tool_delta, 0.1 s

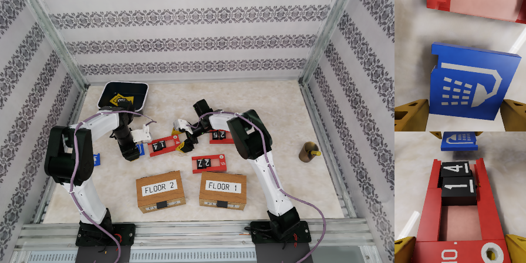R -118 877 541, -87 43 -25, -28 0 96, 70. L -301 861 488, -1 100 0, 43 1 -90, 58. Camera 893, -2 83 56, 100 3 0

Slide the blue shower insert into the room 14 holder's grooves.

R500500500500500500489 L505501503499501500489
